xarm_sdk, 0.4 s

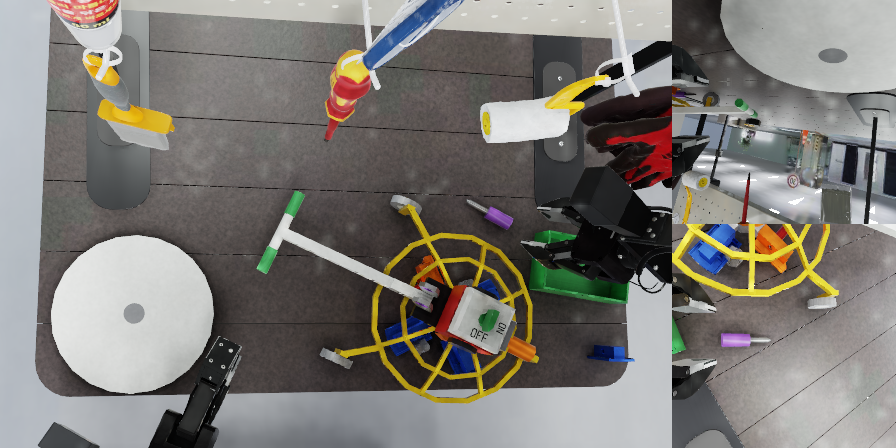R 534 -201 72, 20 36 -91, 88 -48 0, 42. L 390 184 79, 88 -43 -21, 26 7 96, 44. Camera 446 212 856, 12 -19 -98, -1 -98 19
right.set_servo_cartesian([533.5, -201.2, 71.6, 179.9, -24.2, 61.3])
right.set_gripper_position(337)
left.set_servo_cartesian([390.0, 184.3, 79.4, 102.0, 9.6, 66.2])
left.set_gripper_position(353)

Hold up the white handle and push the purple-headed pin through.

right.set_servo_cartesian([549.3, -179.9, 60.9, 180.0, -24.2, 61.1])
right.set_gripper_position(271)
left.set_servo_cartesian([429.5, 169.7, 66.5, 102.2, 10.0, 65.8])
left.set_gripper_position(348)
